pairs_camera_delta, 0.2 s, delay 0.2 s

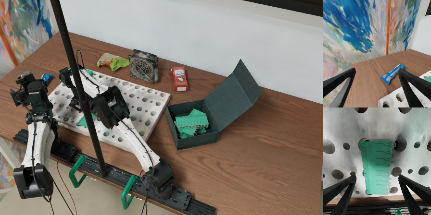R -327 20 1304, 9 61 79, 92 26 -30, 90. L -580 -90 1204, -71 -48 51, 70 -48 52, 91. Camera 1050, 1 -67 -75

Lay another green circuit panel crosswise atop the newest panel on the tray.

R: position x=+0 y=-10 z=-11 rotation rx=+1.0 ry=-0.6 rz=+0.5 grip=+1 | L: position x=+0 y=+0 z=+0
